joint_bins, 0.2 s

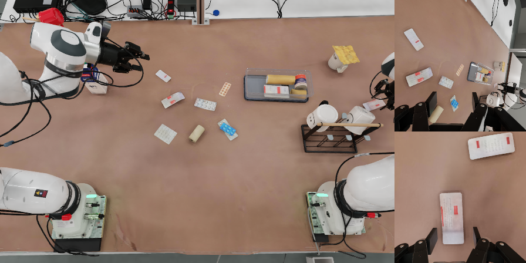R joints -8 22 -24 -133 19 151 24, 430 -812 47, -2 0 -100, -94 -33 2, 62. L joints -10 -8 -11 -140 -74 139 21, 485 236 289, 20 -74 -64, 18 -61 77, 62. Camera -85 18 1038, 36 1 -93, 0 -100 -2

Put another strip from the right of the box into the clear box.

126 132 130 129 131 131 126 178 128 128 128 128 128 128 128 179
